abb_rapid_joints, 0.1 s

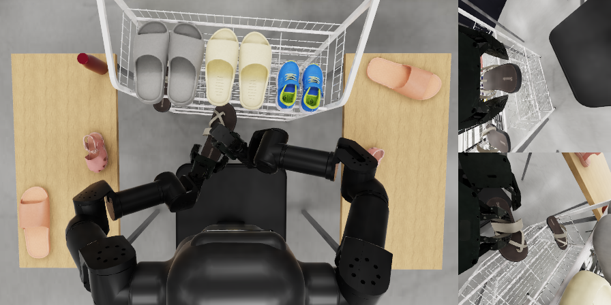R joints -39 -25 97 -91 -73 28 -30, 293 61 -125, 26 43 -87, 76 -65 -9, 24. L joints -14 38 -88 -92 -115 -6 -41, 236 78 -195, 44 -23 -87, 38 92 -5, 94. Camera 301 7 1109, -6 1 -100, 1 -100 -1
T_ROB_R: MoveAbsJ [-39.3,-25.1,97.4,-91.3,-72.7,27.9,-29.8], vmax, fine, tool0;
T_ROB_R: g_MoveTo 23.9;
T_ROB_L: MoveAbsJ [-14.3,37.9,-87.8,-91.7,-114.5,-6.4,-40.6], vmax, fine, tool0;
T_ROB_L: g_MoveTo 94.4;

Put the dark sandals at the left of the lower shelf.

T_ROB_R: MoveAbsJ [-39.3,-25.1,97.3,-91.2,-72.6,27.9,-29.8], vmax, fine, tool0;
T_ROB_R: g_MoveTo 0.0;
T_ROB_L: MoveAbsJ [-14.3,37.8,-87.5,-91.5,-114.2,-6.4,-40.7], vmax, fine, tool0;
T_ROB_L: g_MoveTo 57.6;
